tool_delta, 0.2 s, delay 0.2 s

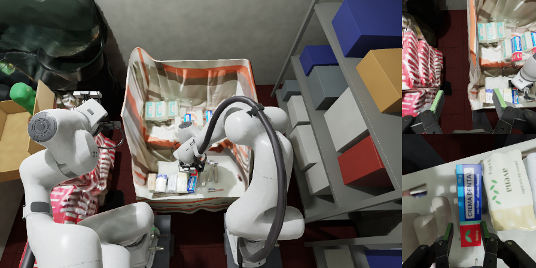R -40 1208 387, 11 90 -42, -98 17 10, 50. L -366 717 419, -3 86 51, 100 0 4, 83. Camera 1125, 0 88 47, 100 0 0

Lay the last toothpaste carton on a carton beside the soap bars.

R493505518498498501501 L500500500500500500499
